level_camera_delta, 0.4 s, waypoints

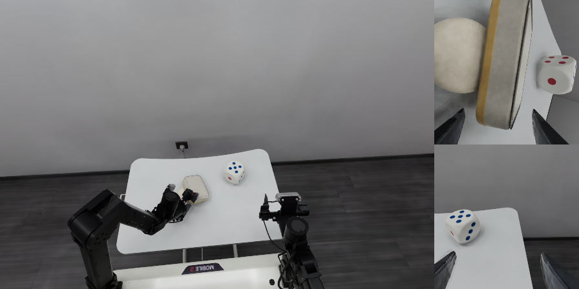R 211 767 349, -5 25 97, 100 2 4, 83. L -126 899 398, 46 63 63, 52 -76 38, 65. Camera 952, -2 79 62, 100 2 0

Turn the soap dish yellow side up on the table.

L504505505500501500459
